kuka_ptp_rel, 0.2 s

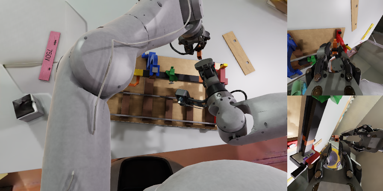R joints 4 -60 -47 -118 -96 11 79, 435 -113 156, 89 8 -44, 35 48 80, 22. L joints -6 -91 27 -49 -67 22 -43, 498 -98 162, 0 -49 -87, 1 -87 49, 21. Camera 155 195 868, 23 -14 -96, -3 -99 14

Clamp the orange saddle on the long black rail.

R: PTP_REL {A1 -0.28, A2 0.30, A3 0.32, A4 0.00, A5 -0.15, A6 -0.17, A7 -0.02}
R: GRIP(21.8)
L: PTP_REL {A1 0.50, A2 0.02, A3 -1.27, A4 -0.28, A5 0.91, A6 0.70, A7 0.18}
L: GRIP(0.0)
